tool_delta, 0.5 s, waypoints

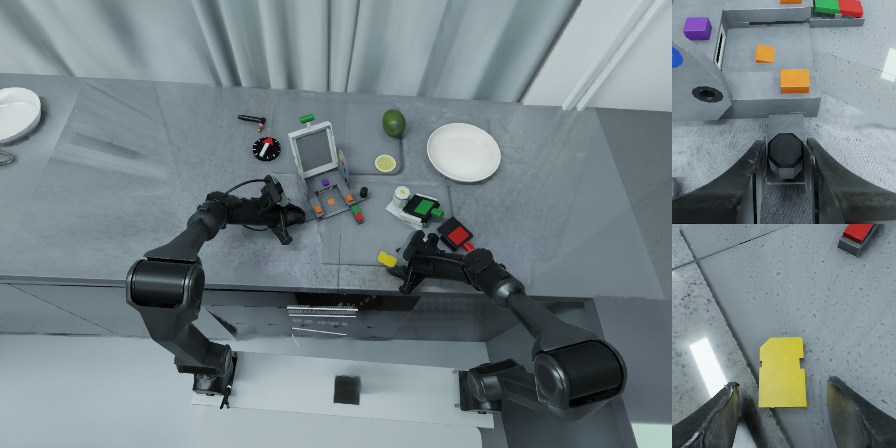R 150 854 354, -60 71 36, 50 -1 87, 47. L -84 844 471, 70 64 31, 40 0 -92, 18. Camera 873, 1 88 47, 100 -1 0

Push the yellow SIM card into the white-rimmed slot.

R492501504500498500501 L498497500500500500482
